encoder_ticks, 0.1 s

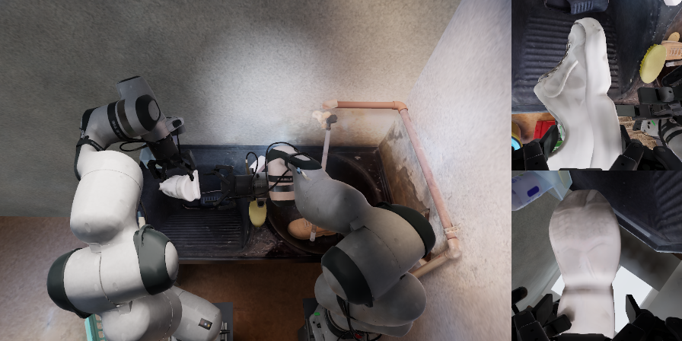R joints -25 -7 54 -145 114 110 4, 387 197 209, 5 99 -11, -83 -2 -56, 89. L joints -24 -11 31 -114 -6 80 2, 387 266 255, -38 -24 -89, 10 -97 22, 77. Camera -132 36 1102, 55 -2 -84, -5 -100 -1
1761,1966,2663,402,3349,3301,2093,89,1773,1918,2401,751,1978,2955,2071,77

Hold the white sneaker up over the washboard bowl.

1768,2033,2685,437,3366,3344,2057,89,1773,1918,2401,751,1978,2955,2071,40
